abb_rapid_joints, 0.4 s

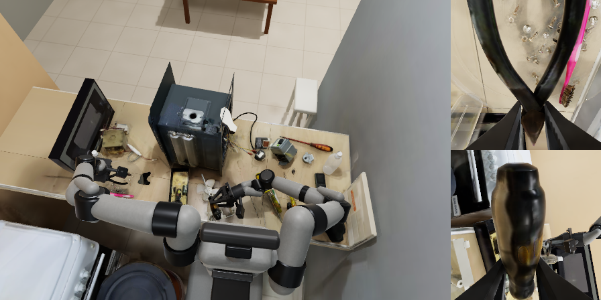R joints -38 39 -74 -104 -51 -52 0, 207 91 139, -42 87 -25, 16 34 93, 26. L joints -64 79 -89 -64 -6 -20 -44, 291 582 94, 0 14 -99, -100 0 0, 20. Camera -123 33 1242, 46 3 -89, 9 -100 2
T_ROB_R: MoveAbsJ [-37.9,39.2,-73.8,-103.7,-51.1,-52.2,0.0], vmax, fine, tool0;
T_ROB_R: g_MoveTo 26.3;
T_ROB_L: MoveAbsJ [-63.5,78.8,-89.2,-63.8,-5.8,-19.5,-44.1], vmax, fine, tool0;
T_ROB_L: g_MoveTo 20.1;

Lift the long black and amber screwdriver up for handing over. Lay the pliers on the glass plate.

T_ROB_R: MoveAbsJ [-37.6,39.3,-73.5,-103.8,-51.2,-52.3,0.1], vmax, fine, tool0;
T_ROB_R: g_MoveTo 0.0;
T_ROB_L: MoveAbsJ [-53.5,75.6,-80.2,-57.4,-8.6,-22.4,-42.5], vmax, fine, tool0;
T_ROB_L: g_MoveTo 0.0;
